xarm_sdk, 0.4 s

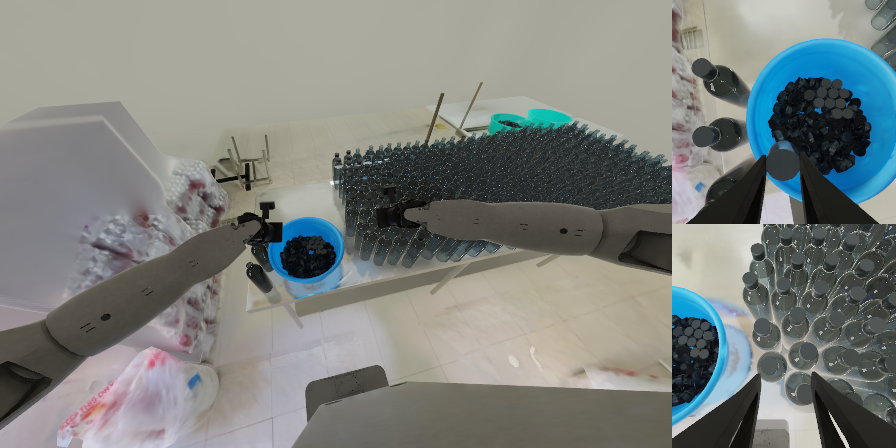R 599 -221 317, 64 0 -77, 0 -100 0, 44. L 617 190 297, 52 -9 -85, -18 -98 0, 27. Base. Head -11 50. Camera 168 46 857, 62 -12 -77, -20 -98 -1
right.set_servo_cartesian([598.8, -220.6, 316.9, -179.7, -39.5, -0.4])
right.set_gripper_position(414)
left.set_servo_cartesian([616.6, 190.3, 297.2, -179.8, -31.8, -10.3])
left.set_gripper_position(253)
base.move(0.0, 0.0, 0.0)
head.move(-11.3, 50.5)

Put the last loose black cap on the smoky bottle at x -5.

right.set_servo_cartesian([598.8, -220.7, 317.1, -179.7, -39.5, -0.4])
right.set_gripper_position(422)
left.set_servo_cartesian([568.2, 227.5, 289.4, -180.2, -32.5, -10.3])
left.set_gripper_position(145)
